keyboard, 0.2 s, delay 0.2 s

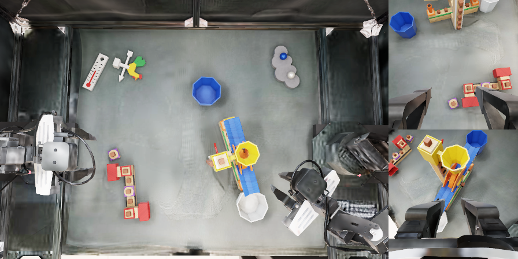R 204 632 -63, -49 80 35, 67 9 74, 26. L -227 593 3, 57 82 0, 0 0 -100, 58. Camera 864, 1 100 10, 100 -1 0

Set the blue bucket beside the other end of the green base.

R> a16 r25 w38 k3 e8 l3
